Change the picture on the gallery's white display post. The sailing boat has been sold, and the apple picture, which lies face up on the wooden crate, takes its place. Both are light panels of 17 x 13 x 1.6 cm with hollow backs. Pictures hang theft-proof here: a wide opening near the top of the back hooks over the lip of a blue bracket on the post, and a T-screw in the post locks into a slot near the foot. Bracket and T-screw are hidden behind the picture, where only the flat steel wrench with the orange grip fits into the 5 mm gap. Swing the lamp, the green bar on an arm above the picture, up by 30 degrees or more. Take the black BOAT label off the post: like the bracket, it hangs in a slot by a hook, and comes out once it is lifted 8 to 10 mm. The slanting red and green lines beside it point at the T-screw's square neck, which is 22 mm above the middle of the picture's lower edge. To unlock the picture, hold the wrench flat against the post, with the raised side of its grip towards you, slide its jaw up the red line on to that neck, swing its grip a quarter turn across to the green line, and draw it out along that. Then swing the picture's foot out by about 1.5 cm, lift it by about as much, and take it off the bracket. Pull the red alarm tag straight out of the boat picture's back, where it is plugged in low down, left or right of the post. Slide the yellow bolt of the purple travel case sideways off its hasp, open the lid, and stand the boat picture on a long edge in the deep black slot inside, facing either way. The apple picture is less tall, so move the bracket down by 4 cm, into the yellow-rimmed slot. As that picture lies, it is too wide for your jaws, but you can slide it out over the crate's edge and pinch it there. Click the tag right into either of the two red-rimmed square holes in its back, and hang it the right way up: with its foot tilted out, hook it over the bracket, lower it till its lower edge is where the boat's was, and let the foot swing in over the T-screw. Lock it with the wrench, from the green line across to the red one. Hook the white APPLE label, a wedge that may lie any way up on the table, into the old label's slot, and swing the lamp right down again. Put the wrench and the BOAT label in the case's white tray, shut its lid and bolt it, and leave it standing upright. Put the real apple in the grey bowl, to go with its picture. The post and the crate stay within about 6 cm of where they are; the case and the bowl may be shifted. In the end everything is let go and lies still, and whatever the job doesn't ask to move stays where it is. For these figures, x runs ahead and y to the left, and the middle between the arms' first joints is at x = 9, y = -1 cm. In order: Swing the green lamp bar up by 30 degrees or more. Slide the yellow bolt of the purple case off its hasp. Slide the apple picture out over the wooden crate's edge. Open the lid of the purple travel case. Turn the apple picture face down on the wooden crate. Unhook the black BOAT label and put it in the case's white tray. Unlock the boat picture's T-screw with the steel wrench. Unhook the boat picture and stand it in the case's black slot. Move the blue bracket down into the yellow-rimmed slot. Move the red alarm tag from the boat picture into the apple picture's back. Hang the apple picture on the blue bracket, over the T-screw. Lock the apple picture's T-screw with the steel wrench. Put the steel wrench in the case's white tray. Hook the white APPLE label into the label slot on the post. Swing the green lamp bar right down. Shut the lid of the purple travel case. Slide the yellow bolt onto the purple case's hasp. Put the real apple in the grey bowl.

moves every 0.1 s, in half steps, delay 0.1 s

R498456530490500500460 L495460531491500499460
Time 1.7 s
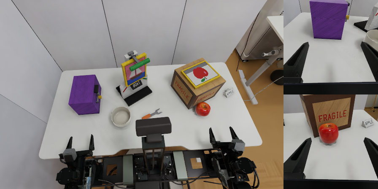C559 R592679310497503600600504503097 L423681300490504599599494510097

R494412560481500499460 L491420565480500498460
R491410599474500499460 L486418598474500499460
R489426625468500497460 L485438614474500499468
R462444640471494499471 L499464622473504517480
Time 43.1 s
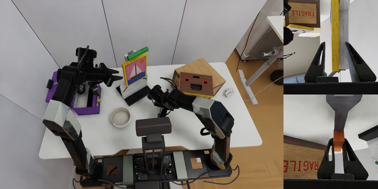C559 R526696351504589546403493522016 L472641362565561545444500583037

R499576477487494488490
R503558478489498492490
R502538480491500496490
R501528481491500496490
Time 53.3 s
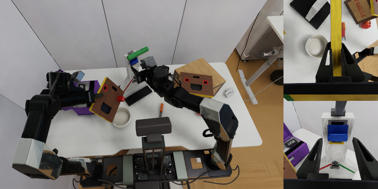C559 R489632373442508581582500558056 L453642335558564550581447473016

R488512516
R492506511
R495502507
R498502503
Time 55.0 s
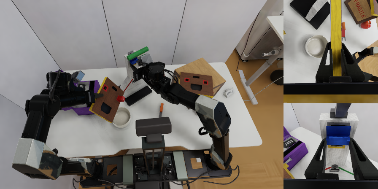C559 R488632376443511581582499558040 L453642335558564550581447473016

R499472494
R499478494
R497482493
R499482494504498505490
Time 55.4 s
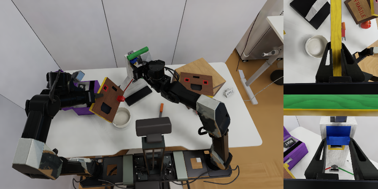C559 R488631376443513581582499557040 L453642335558564550581447473016

R499482494504498505490
R499482494
R499480494
R499482494
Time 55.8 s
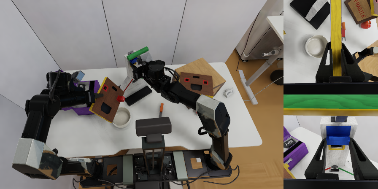C559 R488631376443512581582499558040 L453642335558564550581447473016

R501482496
R501484496
R501484496
R501484496
R501486496
R502492494
R503498492
R509502484
R515504479
R520514472
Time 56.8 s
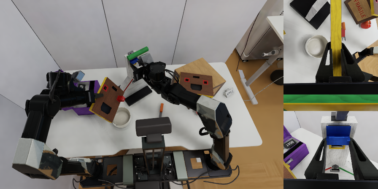C559 R489631374442509581582500558040 L453642335558564550581447473016

R521526471
R519548484496502492490
R511566495493504490490
R506566502491502489490
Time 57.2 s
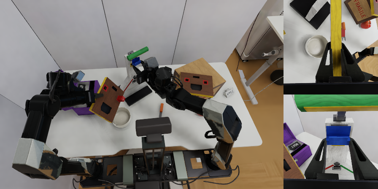C559 R492629369442503581581502558040 L453642335558564550581447473016

R502566504491502489490
R503562507491502489490
R503556507491502489490
R499552512493502490490
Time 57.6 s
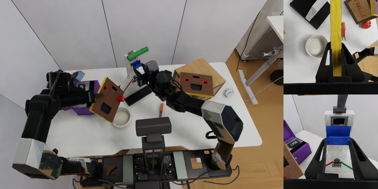C559 R492633368441504581581502559040 L453642335558564550581447473016

R497550518493502490490
R495554524492502487490
R495556524492502487490
R499554522491504489490
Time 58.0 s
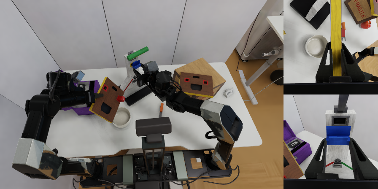C559 R491633369441503580580502559040 L453642335558564550581447473016

R500552517491504489490
R502548514491504489490
R502546514492504487490
R502546514492504487490
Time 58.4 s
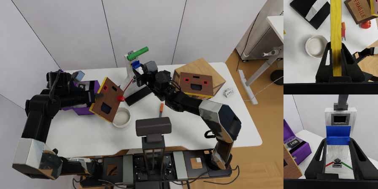C559 R491635369441505581581501559040 L453642335558564550581447473016

R502536511494502491490
R500524507496502495490
R500514503
R500508500
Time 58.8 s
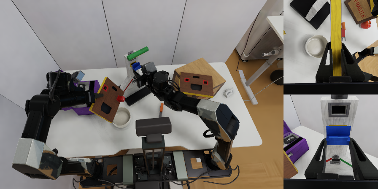C559 R491639371442509581582500558040 L453642335558564550581447473016

R500504500
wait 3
R498508503498500499490
R497516508495500497490
R495518511493502495490
R492514514495502497490
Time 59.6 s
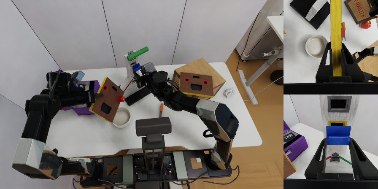C559 R491642372443513581582499558040 L453642335558564550581447473016

R490504515
R490500517
R490498517
R490498517
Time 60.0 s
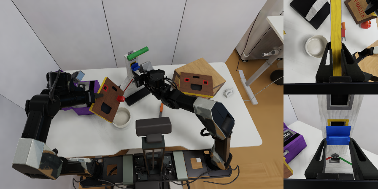C559 R489642374444514581582499557040 L453642335558564550581447473016

R492500511
R497502508
R499508504
R500512503
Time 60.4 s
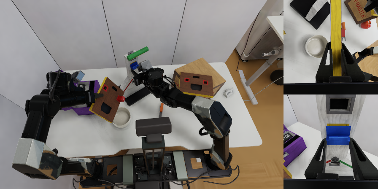C559 R488642376444514581582499557040 L453642335558564550581447473016

R499514502
R499518502
R499522502
R499524502
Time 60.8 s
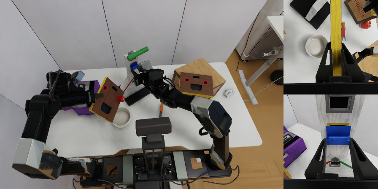C559 R488643376443511582582500557040 L453642335558564550581447473016

R499522502
R499522502496500495490
R499522502496500495490
R499522502496500495490
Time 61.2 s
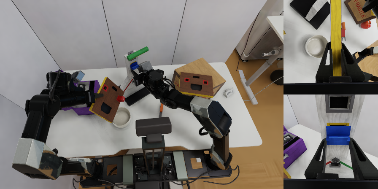C559 R488643376443510582582500557040 L453642335558564550581447473016

R499522502496500495490
R499522502496498495490
R499520502
R500518500
R500516500
R500516500
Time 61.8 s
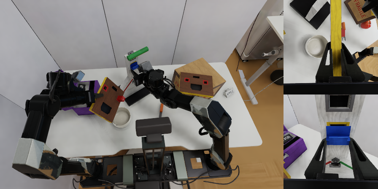C559 R488643376443511581582500558040 L453642335558564550581447473016

R500516500498500496515
R500516500498500496515
R500516500496500495513
R499484502
R500472500505500506500
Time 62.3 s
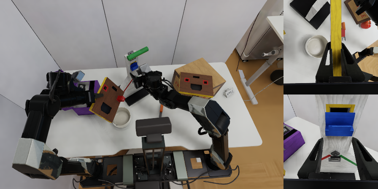C559 R488650376444517581582498558053 L453642335558564550581447473016

R501474498505500506500
R501484498
R517484470
R533484440500498500500
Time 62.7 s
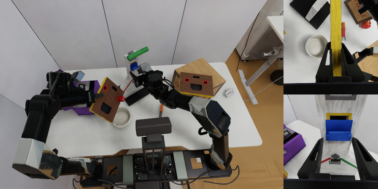C559 R489647376444514582582499557053 L453642335558564550581447473016

R517486404494476488486
R494488385488454479486
R477494380484442471492
R471502386480440469500
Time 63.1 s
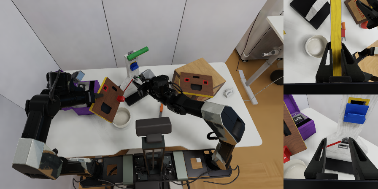C559 R489649356428531563564493577040 L453642335558564550581447473016

R462506392480440469500
R458512397482440467500
R457520437488462479500
R456528479493484490500
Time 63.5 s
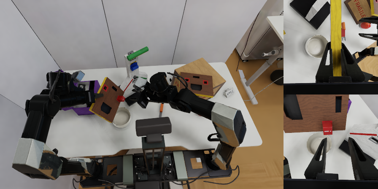C559 R482648338418550530531493595040 L453642335558564550581447473016

R472530497496494492500
R484520498496496495500
R492510497
R495504497
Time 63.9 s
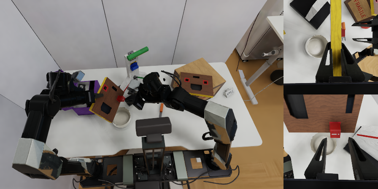C559 R479652338420553527528494596040 L453642335558564550581447473016

R497504498
R497504498
R497504498
R497502498
hold
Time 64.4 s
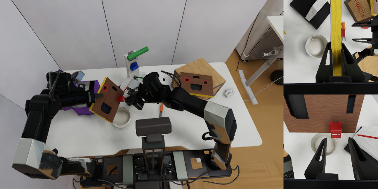C559 R479652337420553526528494596040 L453642335558564550581447473016

hold
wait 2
R487514505
R470528511
R461534514
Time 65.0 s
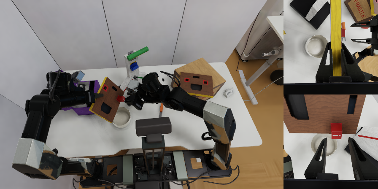C559 R477654338419553526527494596040 L453642335558564550581447473016

R460536515
R467526511
R477520508
R488510503
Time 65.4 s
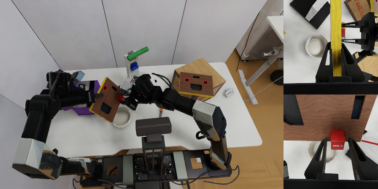C559 R471659340420554526527495596040 L453642335558564550581447473016

R495502504
hold
R499496502
R499498502500502503460
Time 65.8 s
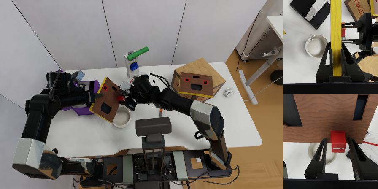C559 R470659340420554526527495596040 L453642335558564550581447473016

R500498503499502502460
R502500501500502500474
R502500501500502500479
R502500501500502500479
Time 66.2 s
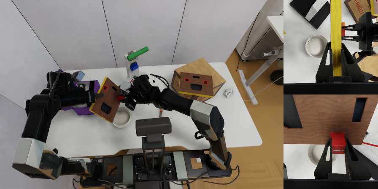C559 R470659340419553526528495596022 L453642335559564550581447474016

R500500500500500500479
R511496498
R521492498
R528486495
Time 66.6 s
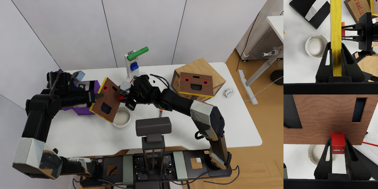C559 R471659340419553526528495596022 L453642335559564549580446473016

R531480495
R541472490
R549462486
R537466492
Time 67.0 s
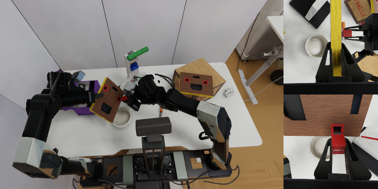C559 R477656338420554526528496596022 L453643335559564549580447474016

R518474498
R506490502
hold
hold
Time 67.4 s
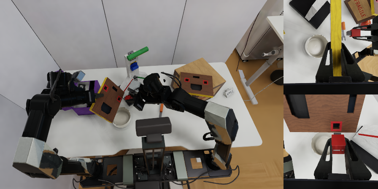C559 R480653337419553526528495596022 L453643335559564549580447474016

R547488482
R590476461
R622458447
R629444443504500505490
R631446441504502505490 L459506537504484522490
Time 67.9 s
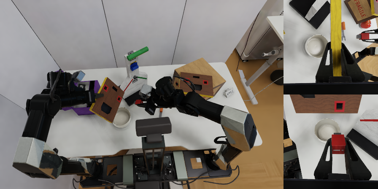C559 R498652329421556525527496596022 L453643335559564549580447474016

R629450443504502505490 L418514577506470543490
R629450443505502506490 L403516598506464551490
R628452444505502506490 L404520601504464550490
R584464464505502506490 L405518595505466548490
